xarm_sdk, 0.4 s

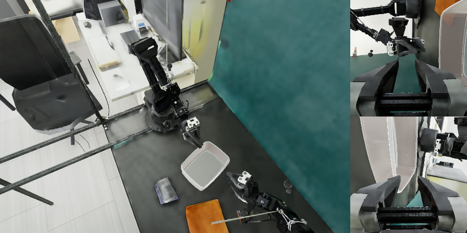R 86 -22 124, -29 88 -37, -12 35 93, 24. L 27 143 190, -2 -99 -17, -1 17 -99, 24. Camera -240 -164 951, 26 52 -82, 89 -45 0
right.set_servo_cartesian([86.0, -22.0, 124.0, 111.9, 0.2, -161.9])
right.set_gripper_position(323)
left.set_servo_cartesian([27.4, 143.1, 189.8, -99.8, -0.7, 178.8])
left.set_gripper_position(330)

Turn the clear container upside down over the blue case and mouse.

right.set_servo_cartesian([78.4, -10.6, 88.3, 112.2, 0.3, -162.7])
right.set_gripper_position(321)
left.set_servo_cartesian([27.4, 143.2, 189.8, -99.8, -0.7, 178.8])
left.set_gripper_position(318)
